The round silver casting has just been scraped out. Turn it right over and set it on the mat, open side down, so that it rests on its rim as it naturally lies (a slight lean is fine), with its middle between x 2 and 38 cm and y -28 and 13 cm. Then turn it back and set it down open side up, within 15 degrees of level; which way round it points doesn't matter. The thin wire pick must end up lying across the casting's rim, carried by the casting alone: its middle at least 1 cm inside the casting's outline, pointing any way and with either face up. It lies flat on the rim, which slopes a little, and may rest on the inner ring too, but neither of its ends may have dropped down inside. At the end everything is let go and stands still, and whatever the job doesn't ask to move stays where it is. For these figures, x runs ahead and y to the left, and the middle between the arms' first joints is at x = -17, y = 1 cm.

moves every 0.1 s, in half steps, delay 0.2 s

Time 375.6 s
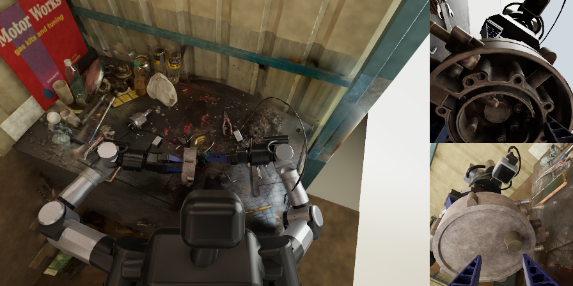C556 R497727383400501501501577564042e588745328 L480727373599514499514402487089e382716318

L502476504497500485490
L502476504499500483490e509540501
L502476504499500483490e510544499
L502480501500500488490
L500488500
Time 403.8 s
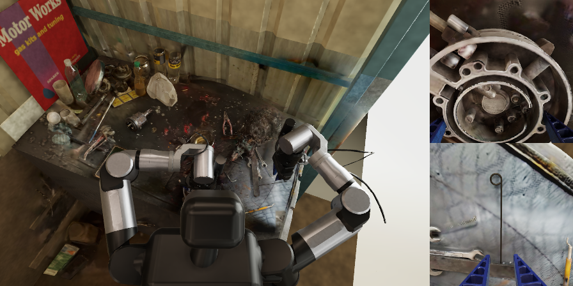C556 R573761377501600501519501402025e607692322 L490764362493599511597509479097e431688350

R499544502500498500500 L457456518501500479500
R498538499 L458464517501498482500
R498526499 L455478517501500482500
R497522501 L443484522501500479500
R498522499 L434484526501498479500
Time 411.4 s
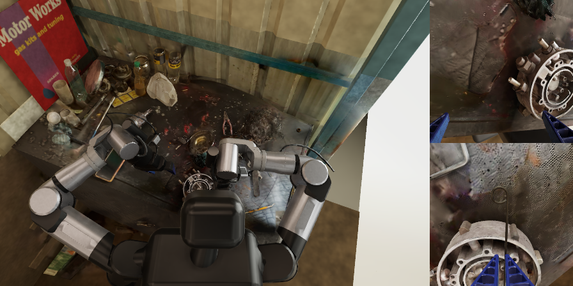C556 R507756362496599511520511403009e578688345 L455746375536592512592467479097e387689323

R468498495
R474498496502500501492
R479498497
R482498499
R484498500
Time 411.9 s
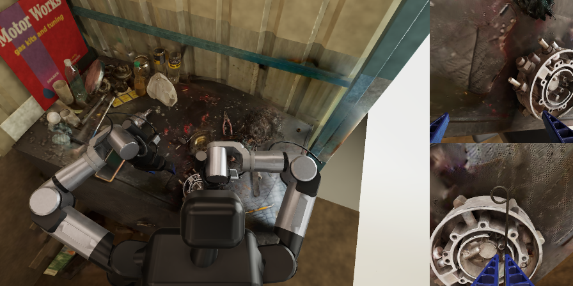C556 R499756360496599512521512403009e570688347 L455746375536592512592467479097e387689323

R487498499
R487500499502500501492e491508504
R485500498e491508504
R489498496
R496498500
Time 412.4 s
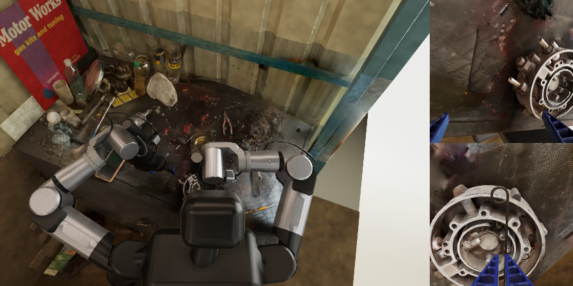C556 R495756360496599512520513403009e567688348 L455746375536592512592467479097e387689323

R497498501
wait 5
R497508512501500503492
R496518523
R498524515
R499524506500500500492
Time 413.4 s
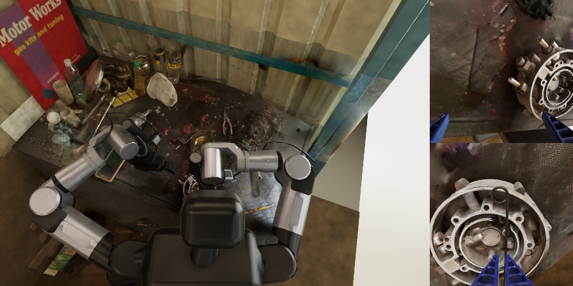C556 R494756361495599513521514403009e567689349 L455746375536592512592467479097e387689323

R499522502
R501518498
R502510497500500500514
R502506497500500500514
R503504499500500500511
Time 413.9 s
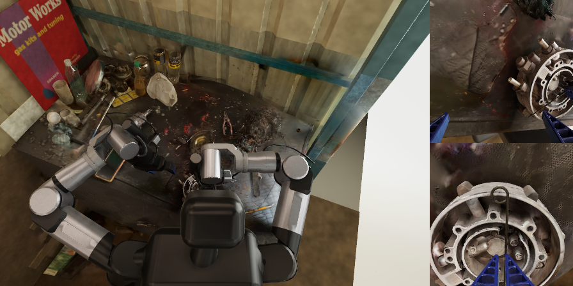C556 R493761363494599514520515403010e566691350 L455746375536592512592467479097e387689323

R503504499
R503504499
R503502499
hold
R505480496
R507456492
R504432498500500500517
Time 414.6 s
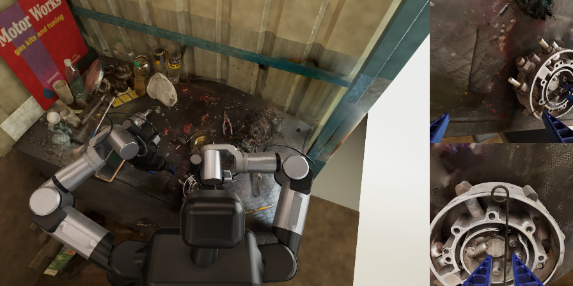C556 R493761363494599514520515403022e566691349 L455746375536592512592467479097e387689323

R502424501500500500517
R500430504502500501510
R500440504
R501466503
R499490502
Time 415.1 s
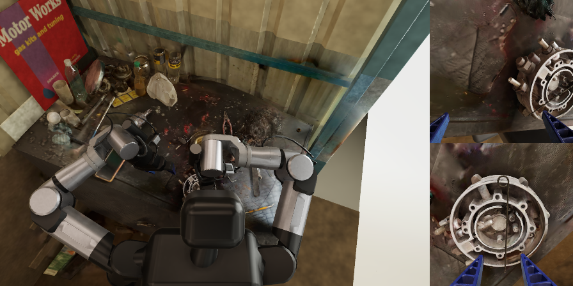C556 R494746362494599513520514403039e566684347 L455746375536592512592467479097e387689323

hold
hold
hold
hold
hold
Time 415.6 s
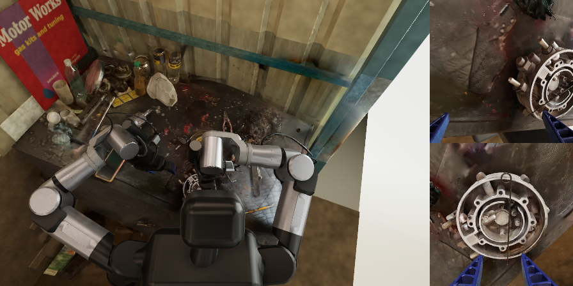C556 R493741362494599514520515403039e566682347 L455746375536592512592467479097e387689323

hold
hold
hold
hold
hold
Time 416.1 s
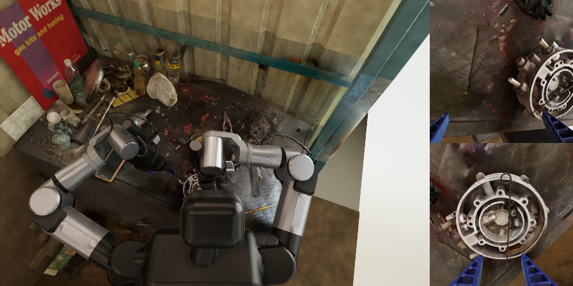C556 R494742362494599514520515403039e566682347 L455746375536592512592467479097e387689323

hold
hold
hold
hold
hold
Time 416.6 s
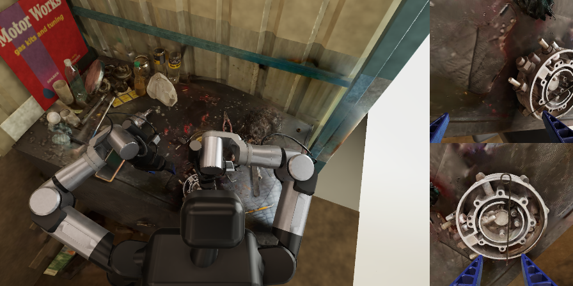C556 R494742362494599514520515403039e566682347 L455746375536592512592467479096e387689323

done
